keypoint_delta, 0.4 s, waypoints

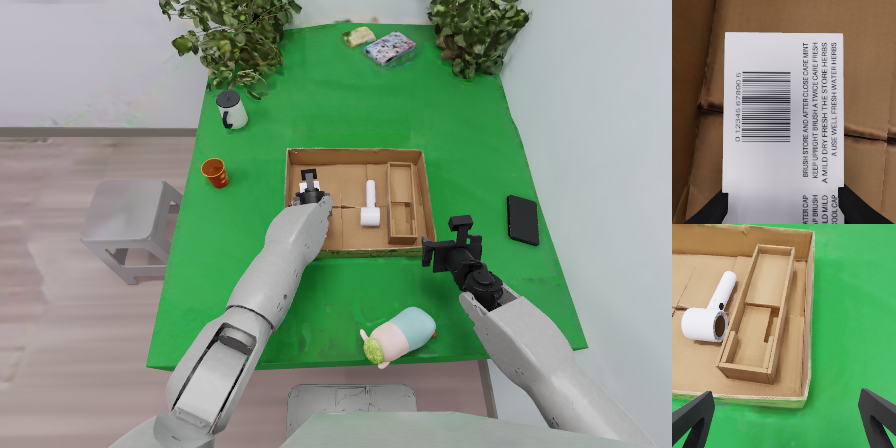R 261 749 337, -9 58 81, 99 0 11, 89. L -72 871 493, -8 89 46, 99 1 15, 53. Base. Head 0 63. Camera 946, 0 89 45, 100 0 0

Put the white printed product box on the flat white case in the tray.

R500500500496500499505500500 L500514499537501504466500494 B500500500
